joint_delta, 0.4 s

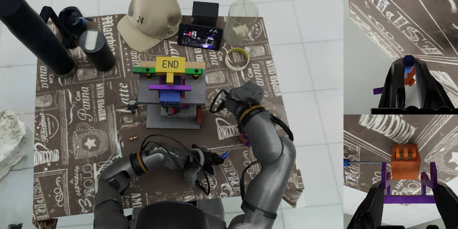R joints -108 -42 122 28 62 69 62, 288 -213 99, -23 -22 -95, 68 -73 0, 53. L joints -45 20 -55 -6 78 -43 -31, 196 -132 40, 7 -80 -59, 58 52 -63, 11. Camera 103 1 873, 27 2 -96, 1 -100 -2

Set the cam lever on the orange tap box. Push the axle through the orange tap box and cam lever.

R511500492500506500486459 L502500502500502497500489
